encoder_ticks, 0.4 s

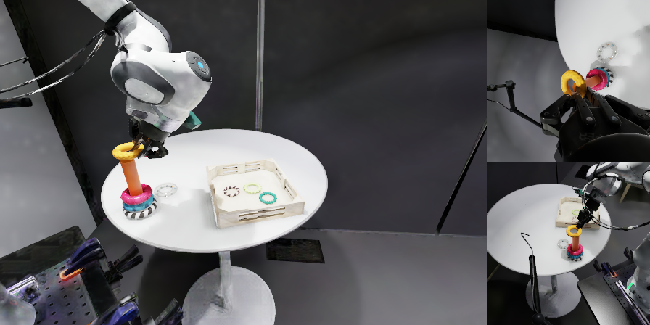R joints 9 -2 -6 -141 48 113 134, 393 174 222, -23 67 -70, 23 -67 -71, 23. Camera 183 -488 530, 60 64 -49, 72 -69 -1
2148,2026,1975,443,2597,3332,3574,23

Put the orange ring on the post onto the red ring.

2146,1995,1974,419,2582,3331,3578,0
